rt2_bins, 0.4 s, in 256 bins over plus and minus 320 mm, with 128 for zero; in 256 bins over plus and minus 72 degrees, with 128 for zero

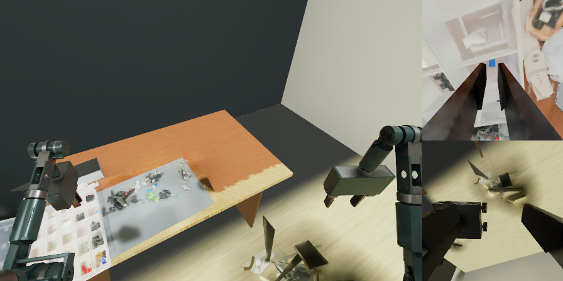R 472 -423 139, -1 -1 -100, 3 -100 1, 80. L 543 527 24, 0 0 -100, 96 28 0, 14. Base. Camera 109 0 725, 75 0 -66, 0 -100 0

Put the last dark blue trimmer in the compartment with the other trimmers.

0 128 128 128 128 128 128 0 127 127 137 127 129 128 215 128 128 128
